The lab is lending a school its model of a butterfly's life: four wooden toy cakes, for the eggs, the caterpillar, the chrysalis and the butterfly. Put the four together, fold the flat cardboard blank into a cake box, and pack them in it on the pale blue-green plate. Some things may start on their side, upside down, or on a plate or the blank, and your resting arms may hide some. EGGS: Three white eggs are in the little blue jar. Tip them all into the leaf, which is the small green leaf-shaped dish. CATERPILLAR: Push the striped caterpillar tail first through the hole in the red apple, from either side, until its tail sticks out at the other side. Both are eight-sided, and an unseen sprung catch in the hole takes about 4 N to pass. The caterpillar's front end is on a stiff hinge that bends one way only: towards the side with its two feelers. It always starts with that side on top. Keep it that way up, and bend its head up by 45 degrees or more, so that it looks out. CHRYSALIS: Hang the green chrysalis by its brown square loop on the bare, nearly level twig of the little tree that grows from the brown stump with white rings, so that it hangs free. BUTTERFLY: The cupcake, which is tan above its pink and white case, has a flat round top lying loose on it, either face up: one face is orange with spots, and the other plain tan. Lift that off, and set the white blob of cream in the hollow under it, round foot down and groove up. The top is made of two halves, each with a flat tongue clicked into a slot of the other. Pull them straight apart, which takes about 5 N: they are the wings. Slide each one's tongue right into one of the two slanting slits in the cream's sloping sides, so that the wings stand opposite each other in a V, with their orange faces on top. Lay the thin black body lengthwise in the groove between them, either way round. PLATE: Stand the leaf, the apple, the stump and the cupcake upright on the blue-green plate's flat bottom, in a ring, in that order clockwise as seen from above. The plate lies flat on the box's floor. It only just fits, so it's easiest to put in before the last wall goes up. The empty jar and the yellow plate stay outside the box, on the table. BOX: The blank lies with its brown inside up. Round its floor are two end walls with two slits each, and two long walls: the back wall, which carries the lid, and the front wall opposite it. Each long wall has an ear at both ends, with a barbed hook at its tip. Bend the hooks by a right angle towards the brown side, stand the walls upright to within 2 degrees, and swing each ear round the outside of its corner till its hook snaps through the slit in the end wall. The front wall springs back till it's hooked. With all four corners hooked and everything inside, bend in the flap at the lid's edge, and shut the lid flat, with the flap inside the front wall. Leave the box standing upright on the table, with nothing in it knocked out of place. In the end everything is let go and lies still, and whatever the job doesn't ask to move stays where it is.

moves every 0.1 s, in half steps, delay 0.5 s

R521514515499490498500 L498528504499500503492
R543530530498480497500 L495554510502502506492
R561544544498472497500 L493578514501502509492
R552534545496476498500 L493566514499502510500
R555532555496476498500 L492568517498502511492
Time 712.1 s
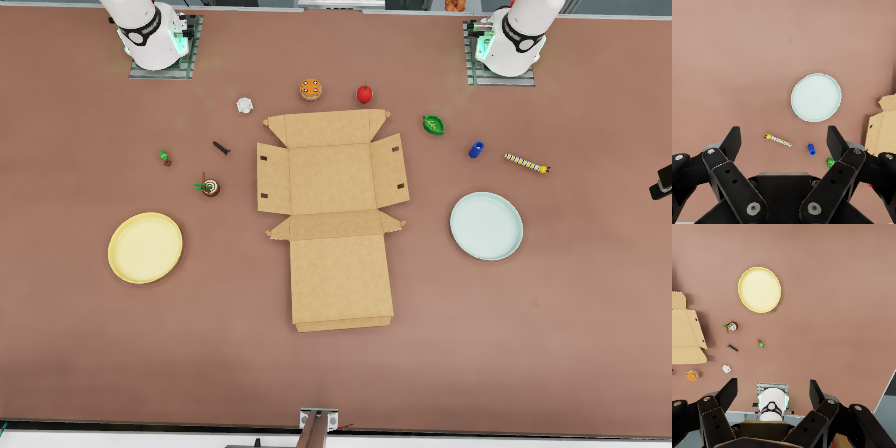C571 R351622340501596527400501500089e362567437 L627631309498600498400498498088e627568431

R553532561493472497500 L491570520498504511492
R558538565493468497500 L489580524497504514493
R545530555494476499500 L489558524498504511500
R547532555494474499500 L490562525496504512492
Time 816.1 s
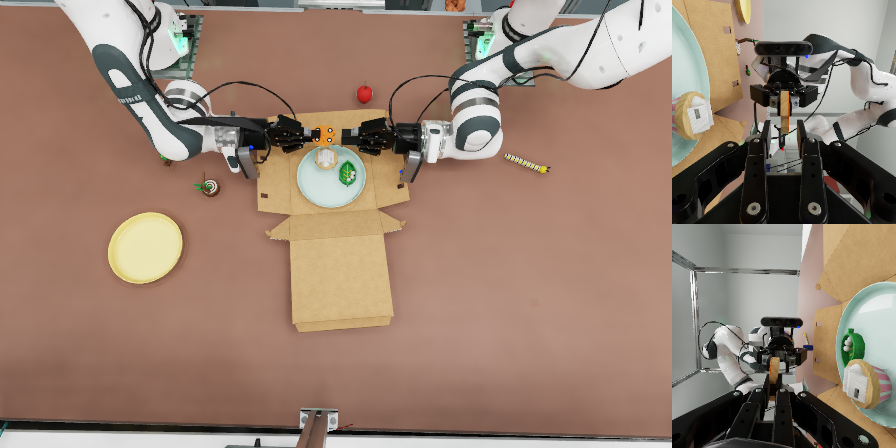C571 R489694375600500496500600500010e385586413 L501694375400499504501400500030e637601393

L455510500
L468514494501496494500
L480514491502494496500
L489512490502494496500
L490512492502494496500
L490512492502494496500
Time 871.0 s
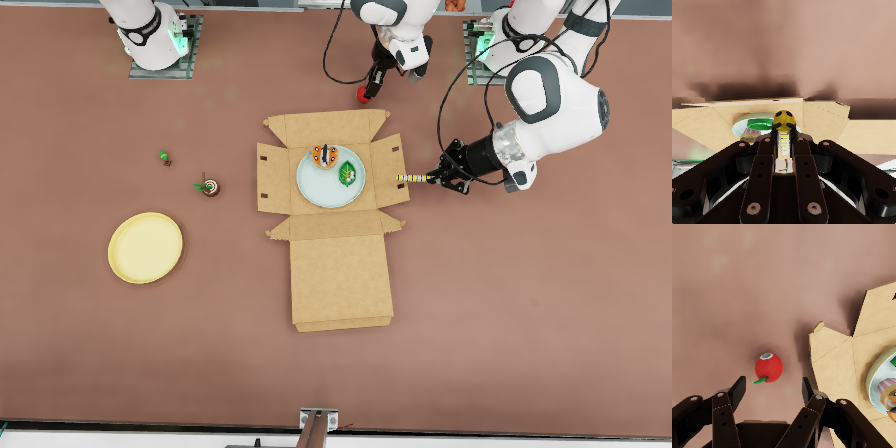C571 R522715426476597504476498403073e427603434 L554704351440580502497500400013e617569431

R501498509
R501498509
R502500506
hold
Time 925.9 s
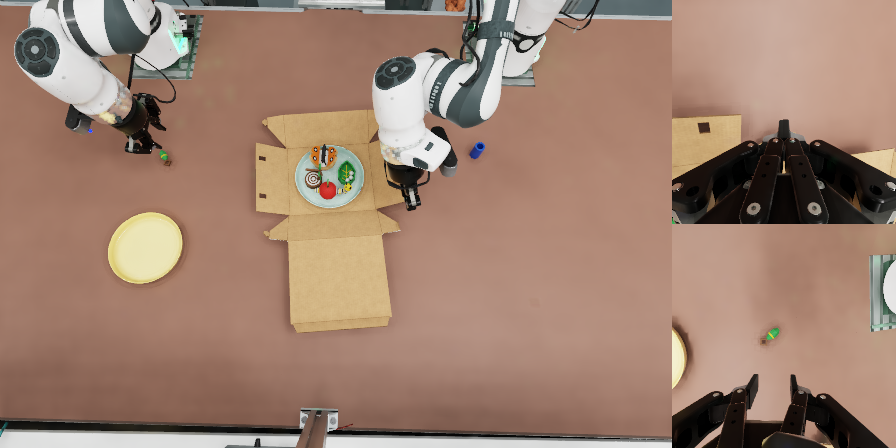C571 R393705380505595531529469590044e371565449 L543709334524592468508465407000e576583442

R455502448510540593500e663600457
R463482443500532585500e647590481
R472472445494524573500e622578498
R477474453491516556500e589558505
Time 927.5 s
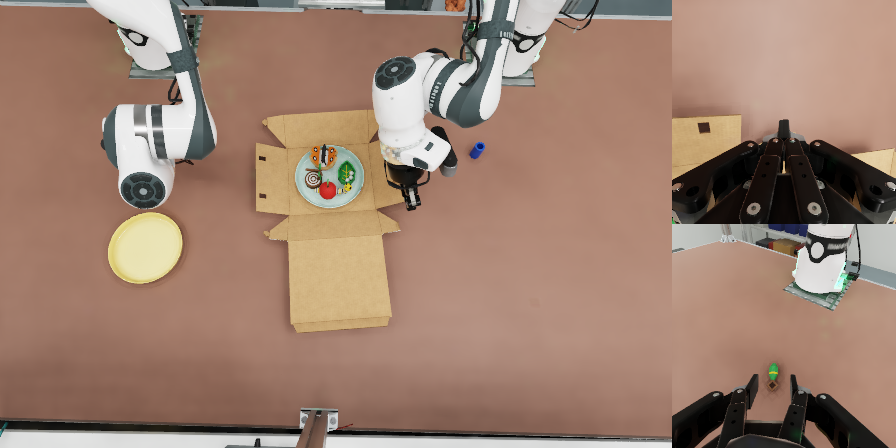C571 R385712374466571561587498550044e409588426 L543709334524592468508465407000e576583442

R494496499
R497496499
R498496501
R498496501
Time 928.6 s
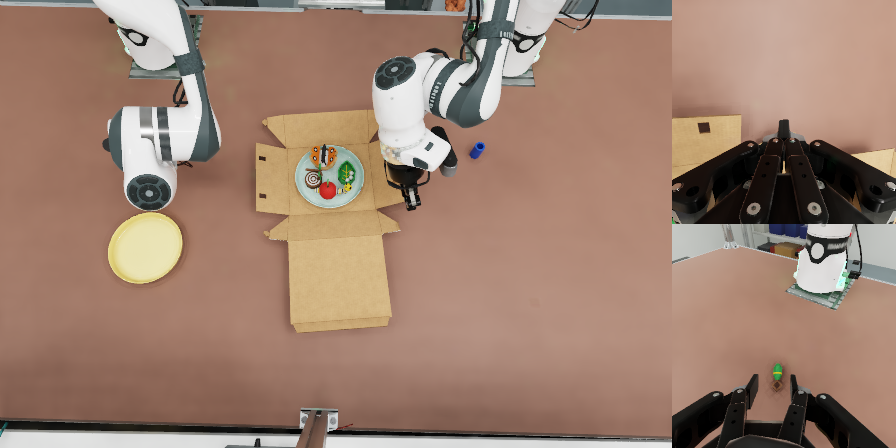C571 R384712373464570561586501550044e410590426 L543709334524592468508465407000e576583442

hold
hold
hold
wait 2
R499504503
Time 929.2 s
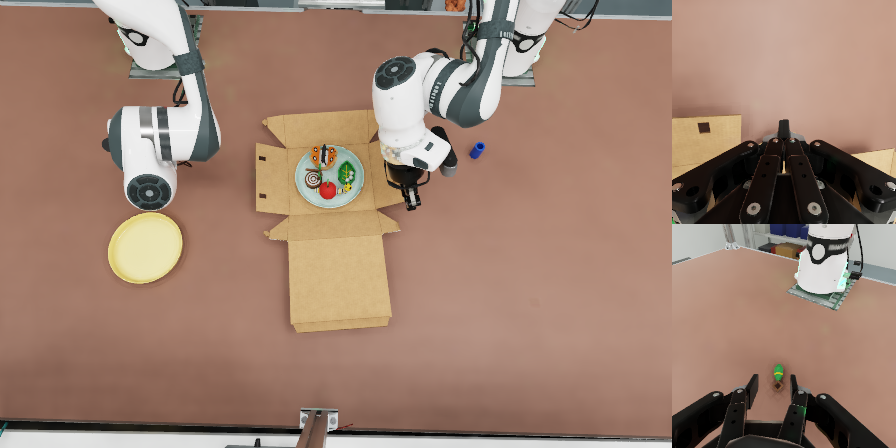C571 R384712373463570561586501551044e410590427 L543709334524592468508465407000e576583442

R499504503
R499504503
hold
hold
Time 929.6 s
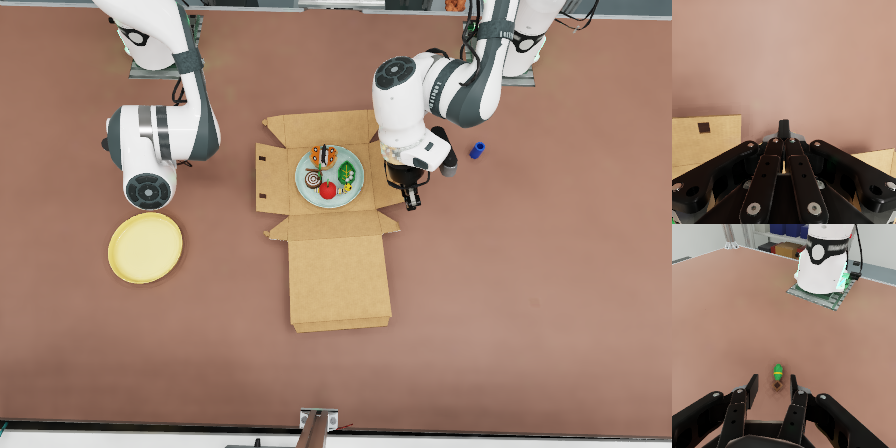C571 R384711373464570561586500551044e410589427 L543709334524592468508465407000e576583442

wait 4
R494524509
R487546520
R481568529
R478580536e539534501
R476576537e545540504
R478572533
R480560525
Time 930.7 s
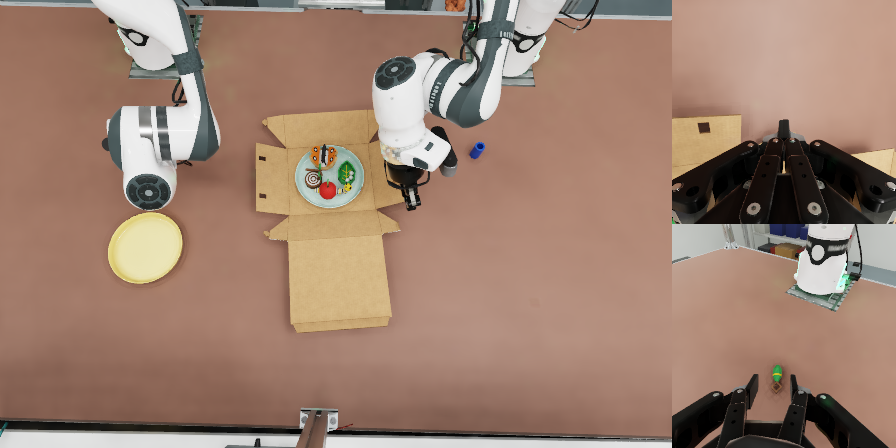C571 R384713375464570561586500551044e410590426 L543709334524592468508465407000e576583442

R483550518
R488538510496504500500e545536514
R490532506496504500500e546536516
R492524498494502502500
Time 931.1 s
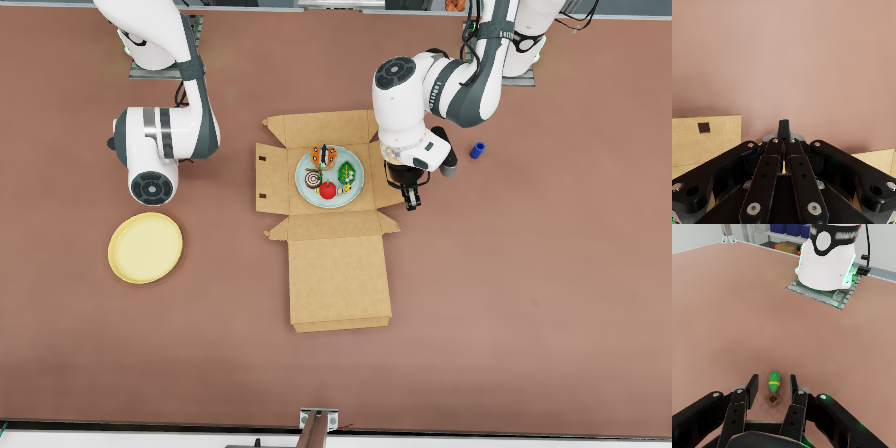C571 R380723382464569562586498551044e412591426 L543709334524592468508465407000e576583442

R493518493492502503500
R496516491494502502500
R498512489494502502500
R497512488494502502460
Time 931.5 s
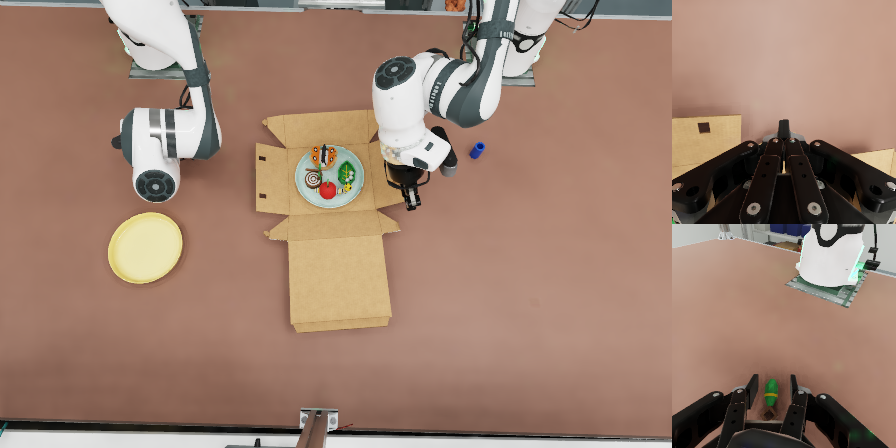C571 R379727386465569563586498551044e414594426 L543709334524592468508465407000e576583442

R497512488494502502460
R495510489494502502460
R496508493497500502474
R498506497498500501487
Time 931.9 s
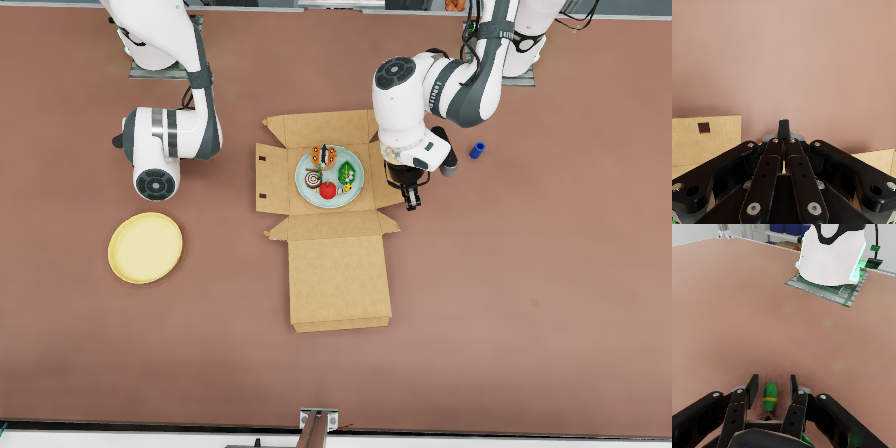C571 R378728386464569563586498551044e416595427 L543709334524592468508465407000e576583442

R498506497498500501487
R499506498500500500487
R499506498
R499506498
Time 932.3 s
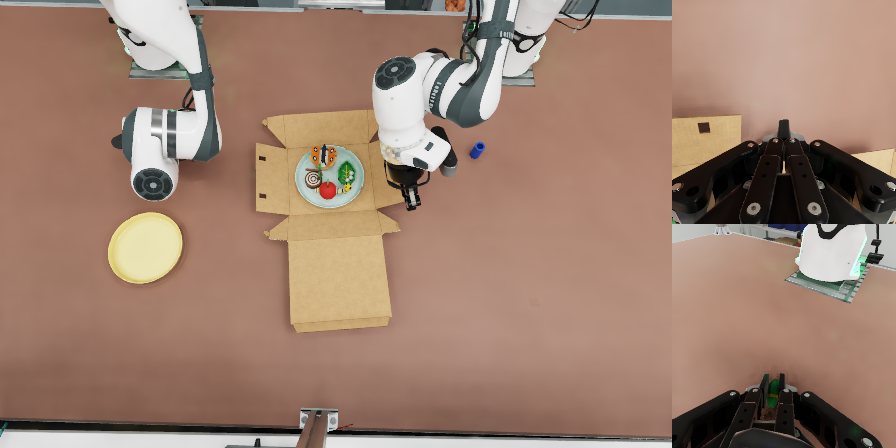C571 R378729385465571561586499550017e418596428 L543709334524592468508465407000e576583442

R499506498
R499506498
R499472498
R499436498
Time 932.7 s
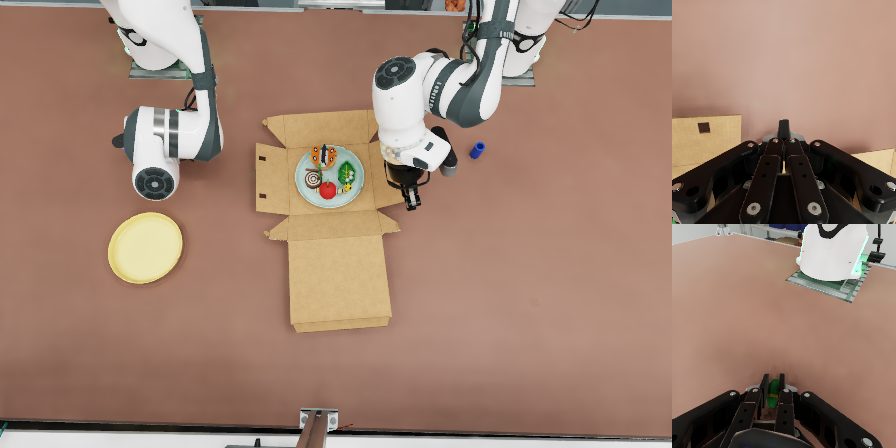C571 R377728384464571561586500551017e419596430 L543709334524592468508465407000e576583442

R525400494500498493490
R554370496500496486490
R584384498500492478490e455418555
R602406499500490474490e454428546
R602430499502490473490
R576454504503494479490
R577464501503494479490
R582468498504494476490
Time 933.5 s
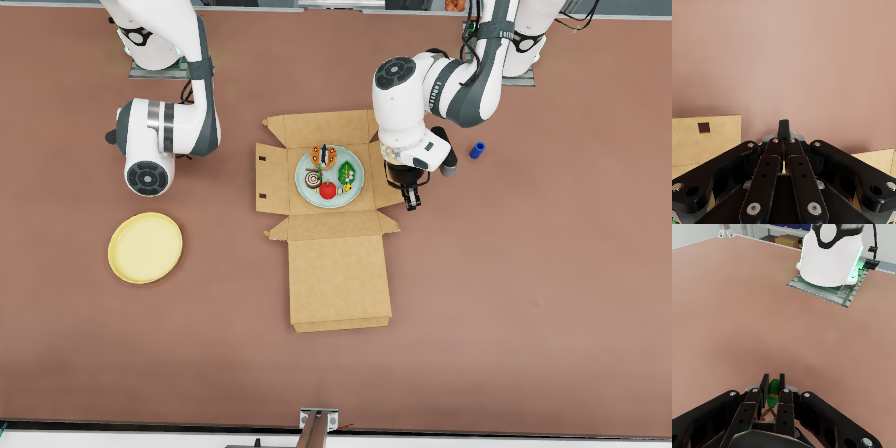C571 R382718382466574558585498552017e418592434 L543709334524592468508465407000e576583442

R598466497503494472490
R584466498504496476490
R589460498502496473490
R593458497502496470490
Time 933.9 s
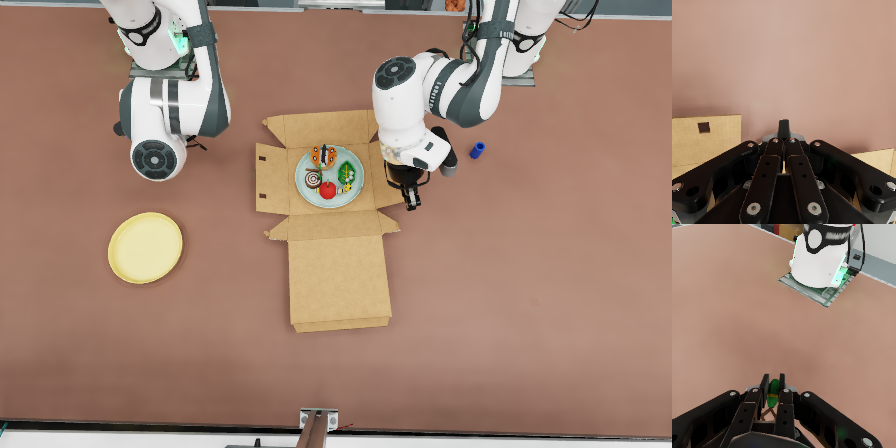C571 R396712380471579555581490558017e416586439 L543709334524592468508465407000e576583442

R605456497502494463490e461468502
R583460499502496470490
R582460498501496468490
R589460498502496466490
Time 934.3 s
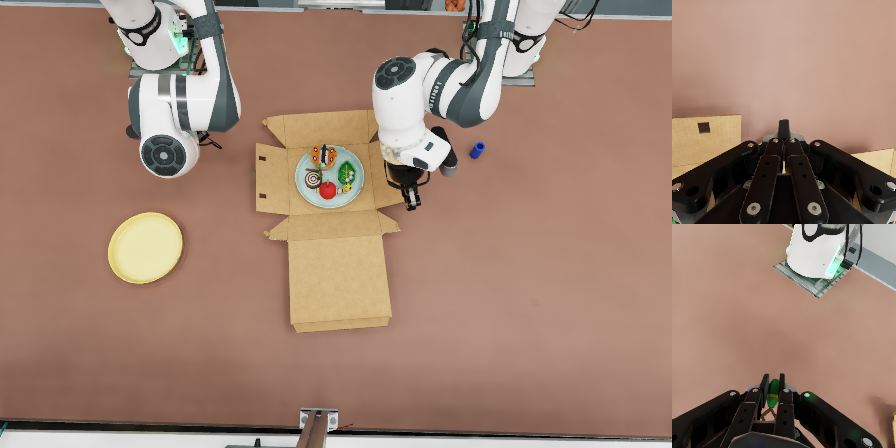C571 R407712378477582553577483561017e415585440 L543709334524592468508465407000e576583442

R590460497501496464490
R597458492499496458490
R601458487500496452490
R582458490502498458490
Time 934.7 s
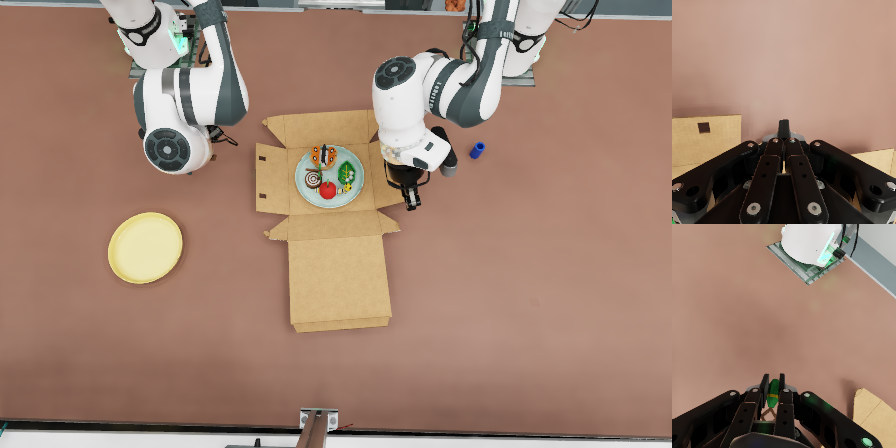C571 R419710377487585551572473563017e413584441 L543709334524592468508465407000e576583442

R582456488500498455490
R588454486499498451490
R573456491500500460490
R576452492501500457490
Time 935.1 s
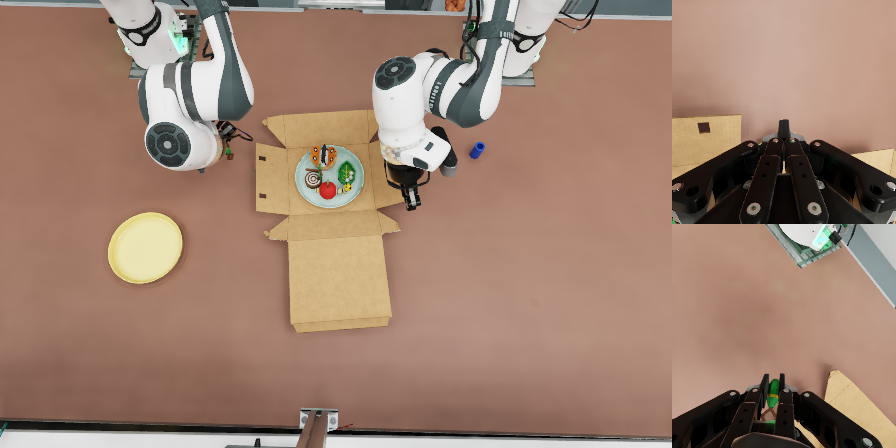C571 R431709376499587550565463566017e412583440 L543709334524592468508465407000e576583442

R583450489500498452490
R597448488500498445490
R598448487499498443490
R572452490499498458490
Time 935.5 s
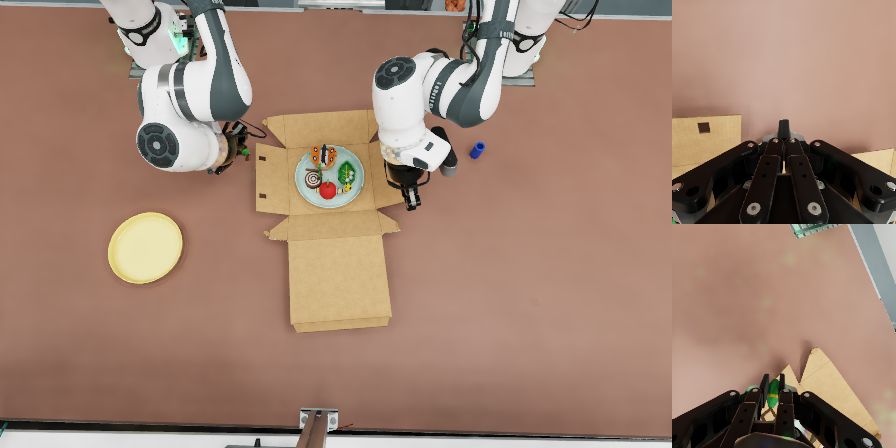C571 R442707374516586549556451567017e410582439 L543709334524592468508465407000e576583442

R565452489501498461490
R565452489500498462490
R566452491500498462490
R551456494502496470490
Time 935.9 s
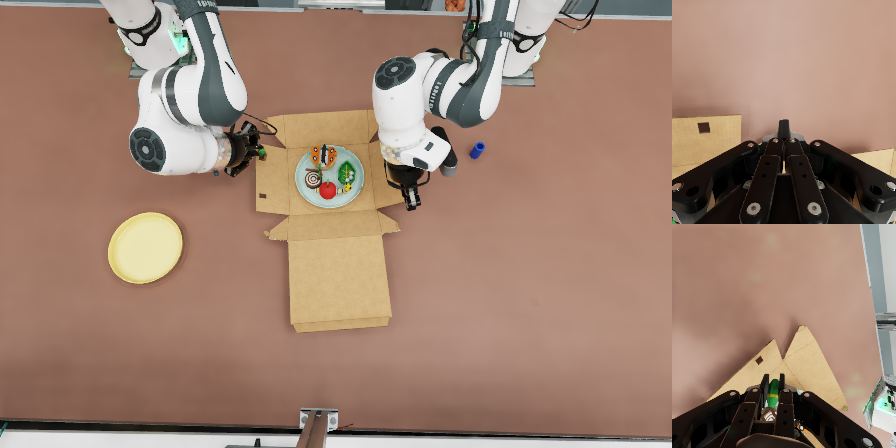C571 R455706372537580548541440568017e408582436 L543709334524592468508465407000e576583442

R544458495503496475490
R540458496504496476490
R540460496505496478490
R536462496504496481490
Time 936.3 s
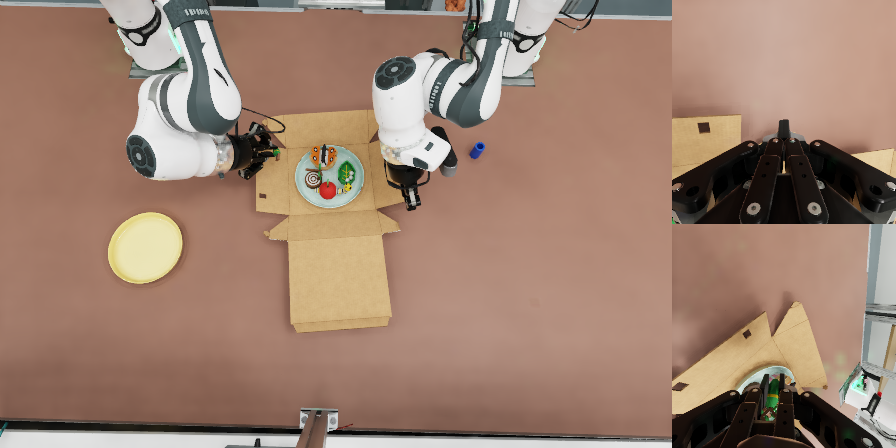C571 R462704371548574546532436570017e408582434 L543709334524592468508465407000e576583442

R534464494504496481490
R533464496504496481490
R533464496504496481490
R528466496505496482490
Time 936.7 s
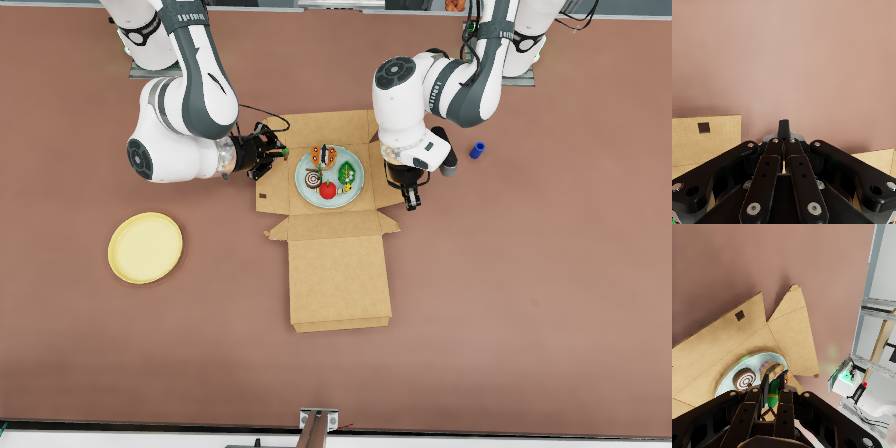C571 R467703370555570546525434571017e407583433 L543709334524592468508465407000e576583442

R522466498506496487490
R518466498505496490490
R516464499506496491490
R516464499506496491490
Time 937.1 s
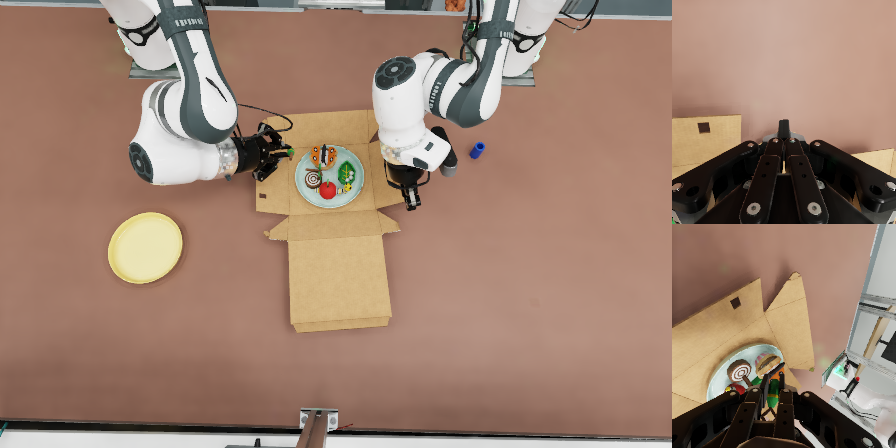C571 R470702369560566545520433571017e407584432 L543709334524592468508465407000e576583442

R516464499505496492490
R511470498503498493490
R506478501
R500486504
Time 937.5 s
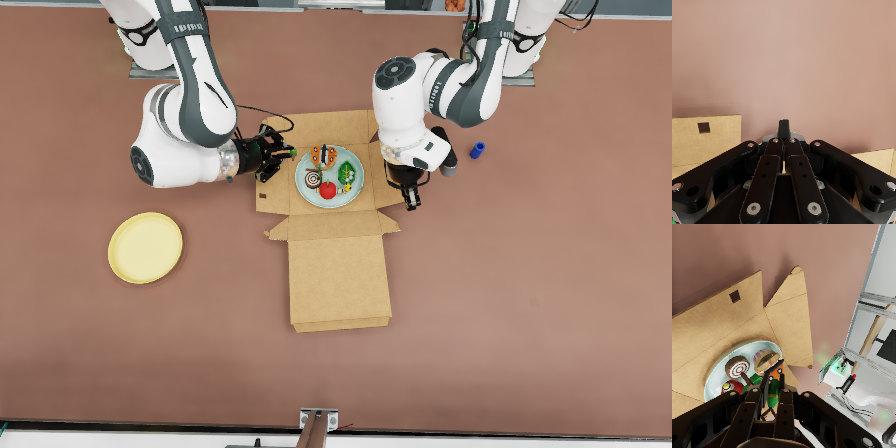C571 R471702369561565545519433571017e407584431 L543709334524592468508465407000e576583442

R500490507
R500492507
R497494507
R496496505
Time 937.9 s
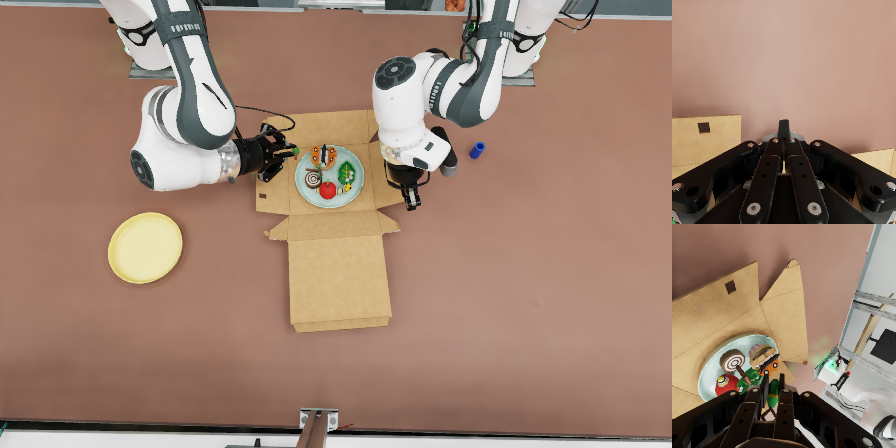C571 R473699368562562547515431571017e407584430 L543709334524592468508465407000e576583442

R494500506
R493502507
R493504504
R493504504
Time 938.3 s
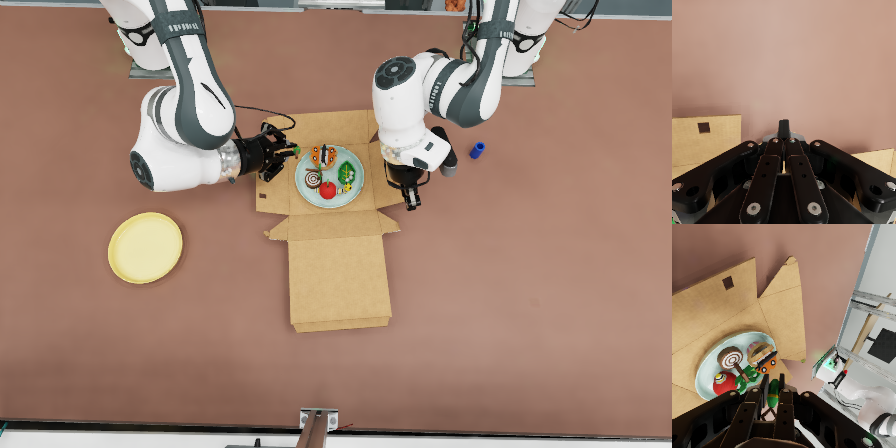C571 R473698368563561548514431571016e406584430 L543709334524592468508465407000e576583442

R497502502
hold
hold
hold
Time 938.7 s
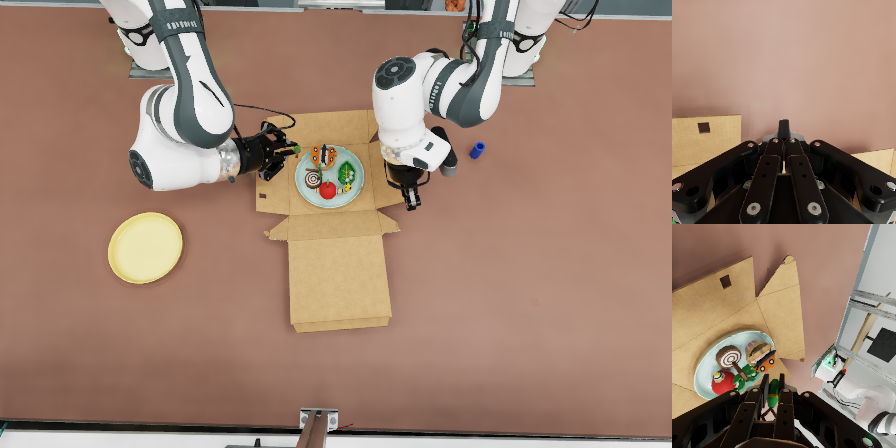C571 R473698369563561548515430570016e406584430 L543709334524592468508465407000e576583442

hold
hold
hold
hold
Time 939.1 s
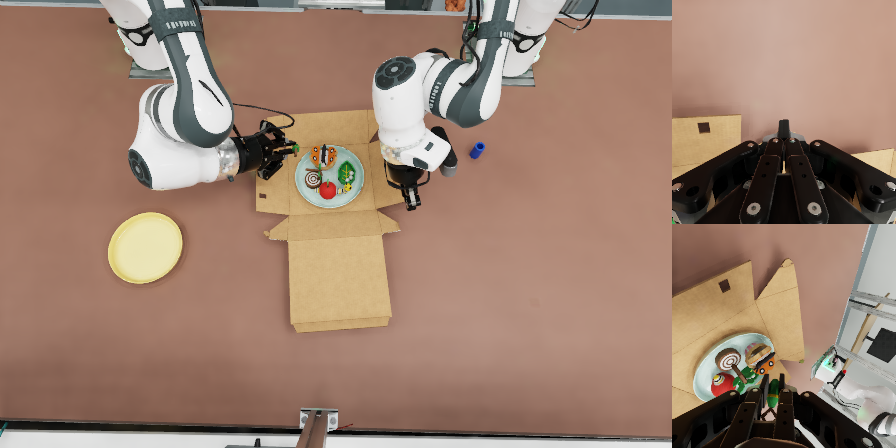C571 R473698369563561548515430570016e406583430 L543709334524592468508465407000e576583442

hold
hold
hold
hold
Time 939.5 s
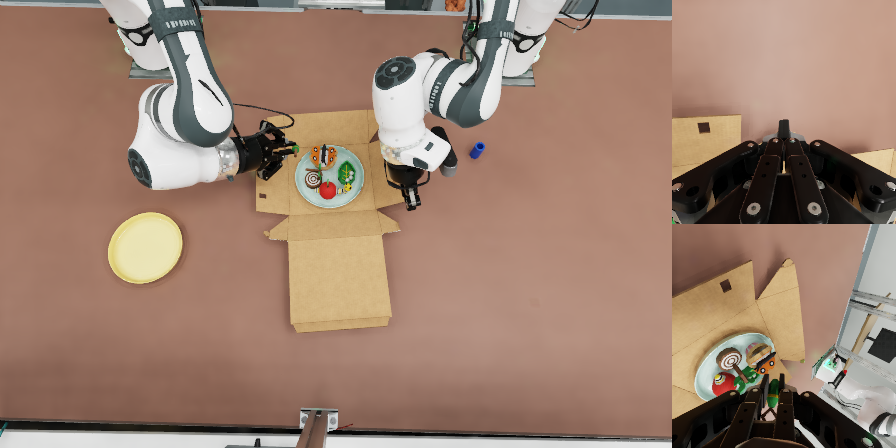C571 R473698369562562548515431570016e406584430 L543709334524592468508465407000e576583442

hold
R499518498501498502490
R499536498500496504490
R500554500499494506490
R502570496497492507490
R504578495497490507490
R503580491494488506490
R505562485495490503490
R506556484495490503490
R508550483496492500490
R508546483496492500490
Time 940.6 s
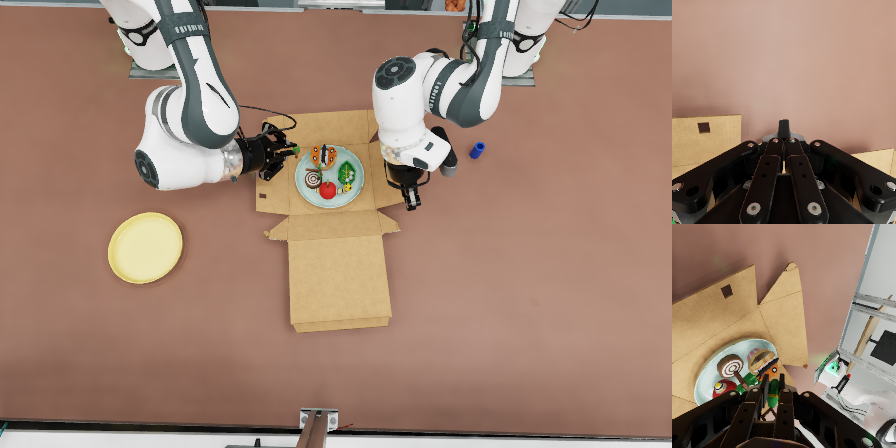C571 R472705371559564549517431570016e408586429 L543709334524592468508465407000e576583442

R509544485497492499490
R511542484496492498490
R511538484496494498490
R514536484498494497490
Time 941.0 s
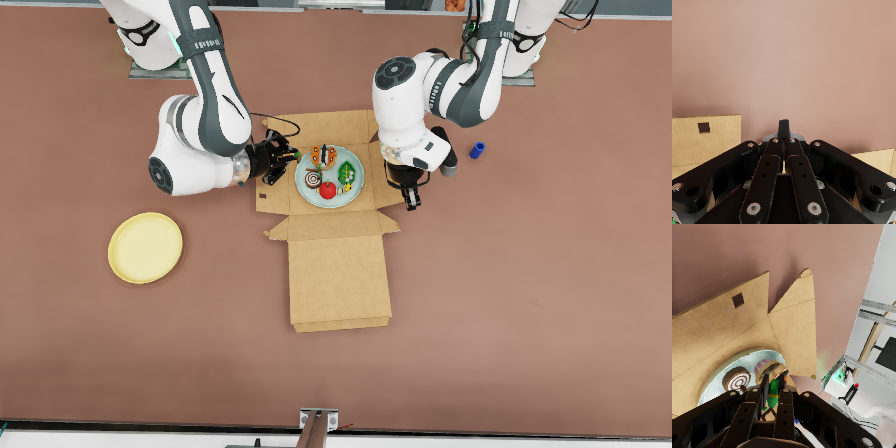C571 R472711371556566549517432571016e411589428 L543709334524592468508465407000e576583442

R514534484498496497490
R515532483497496495490
R515530483498498494490
R515526483498498494490
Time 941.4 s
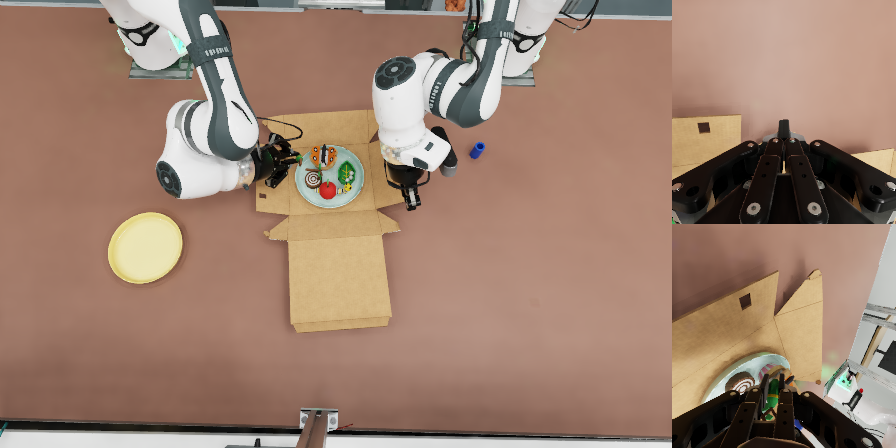C571 R473715371554568550517433572016e413591427 L543709334524592468508465407000e576583442

R513522482498498494490
R513518482498498494490
R511516481498498494490
R513516482500498493490
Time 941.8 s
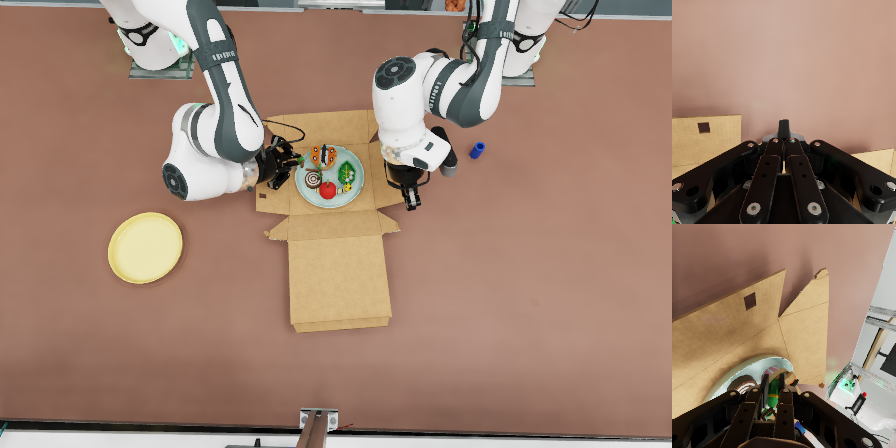C571 R474717372553568550517433572016e414593427 L543709334524592468508465407000e576583442

R511516484500500493490
R509516485500500493490
R506512491
R505504497
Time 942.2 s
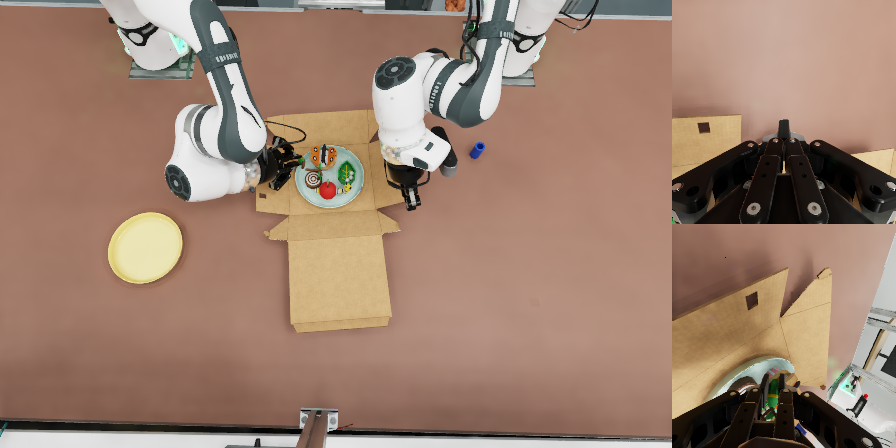C571 R474718371553568550517433573016e415594426 L543709334524592468508465407000e576583442

R504496500
R501496502
R500496504
R500496504
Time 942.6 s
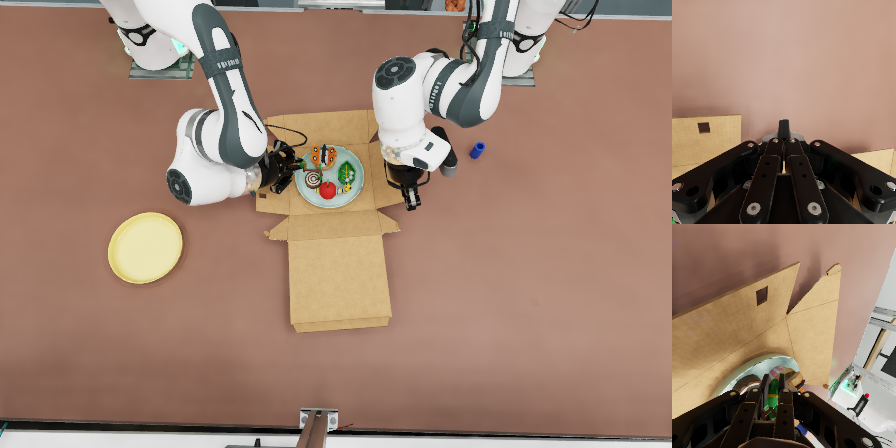C571 R475720369554568550516434573016e415595425 L543709334524592468508465407000e576583442

R499496503
R499496503
R499496503
R499496503
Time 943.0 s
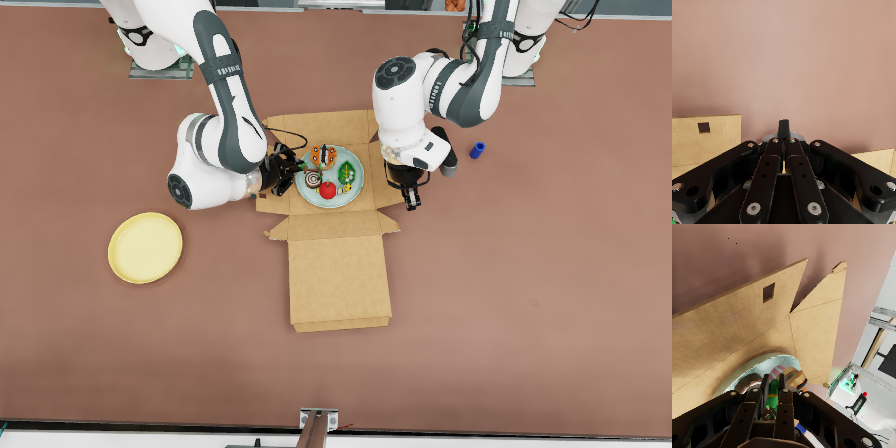C571 R476720369555567550514433573016e416597424 L543709334524592468508465407000e576583442

R499496503
R499496503
R499496503
R499496503
R499496503
R499496503
R499496503
R499496503
R499498503
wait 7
R500502496
R498504494
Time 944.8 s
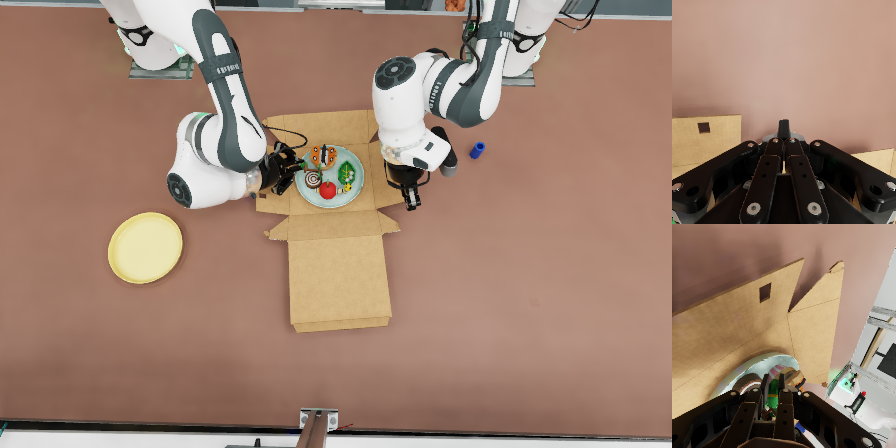C571 R476720370555567551514433573016e415596424 L543709334524592468508465407000e576583442

R498504494
R498504494
R498504494
R498504494
R498504494
R498504494
R500504496
R500504496
R501504497
R501504497
R501504497
R501504497
R501504497
R501504497
R501504497
R501502497
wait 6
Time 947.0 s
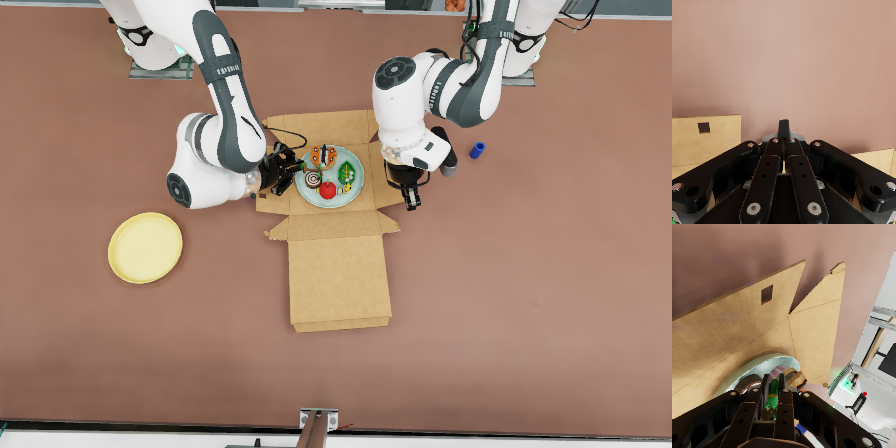C571 R475720369555567550515433573016e416597424 L543709334524592468508465407000e576583442

hold
R507500500
R513502501
R514502500
R512502504
R510502505
R508502505
R506500506
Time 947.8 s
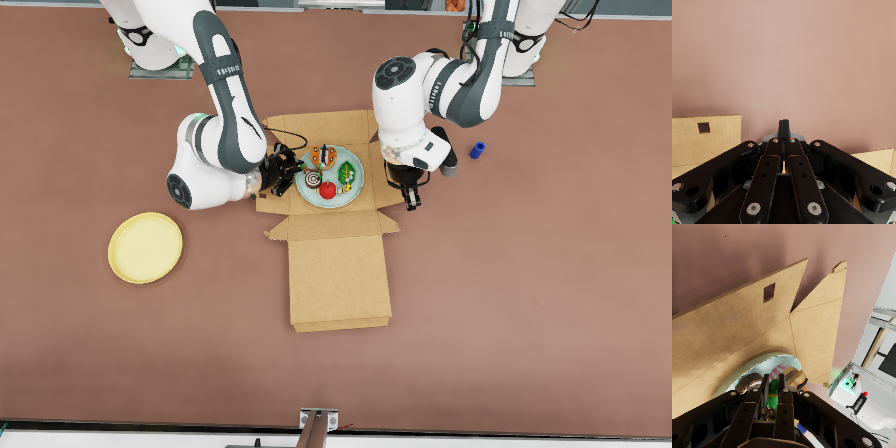C571 R476720368555567550515433573016e416597424 L543709334524592468508465407000e576583442

R506500506
R506500506
R505500504
hold
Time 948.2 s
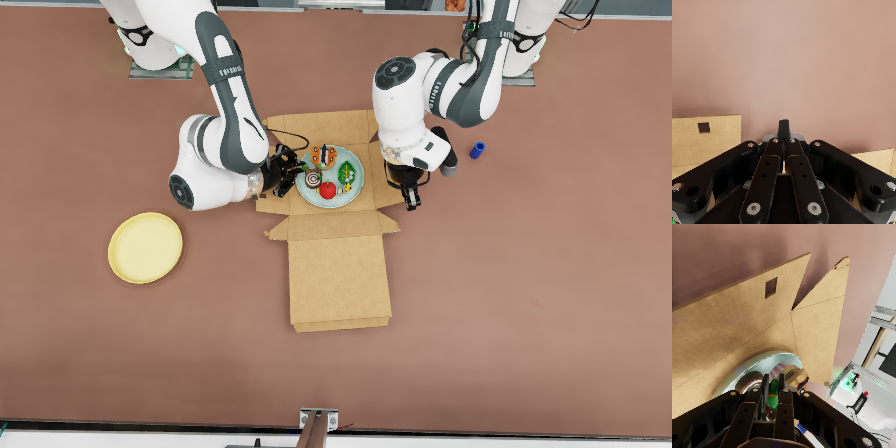C571 R477720368555567550515433573016e416597424 L543709334524592468508465407000e576583442

hold
hold
hold
R502500499 L501504509505514504499
R506502498 L500506519510528508499
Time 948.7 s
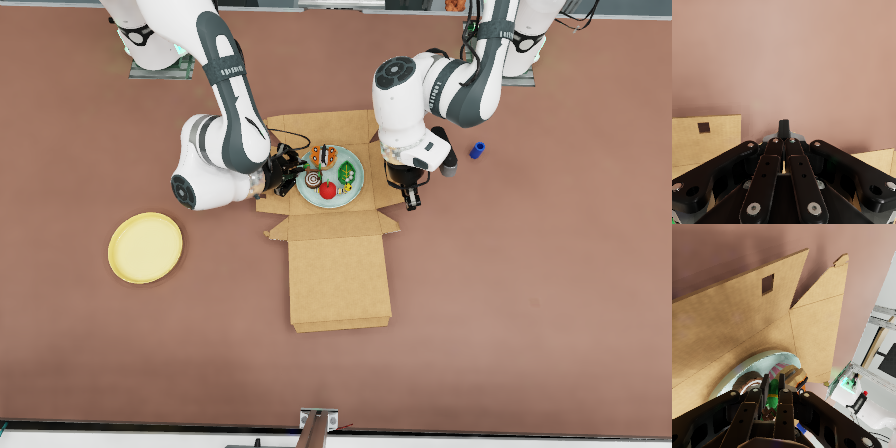C571 R477720369555567550515433573016e416598424 L543709334524592468508465407000e576583442

R509502499 L501508528515540512514
R512504500 L502506539520544516506
R514504500 L502502544519546519508
R514506500 L499496546518546521500
R509508496489498502490 L497494547516546521505
R507510493479496501490 L497496547516548521500
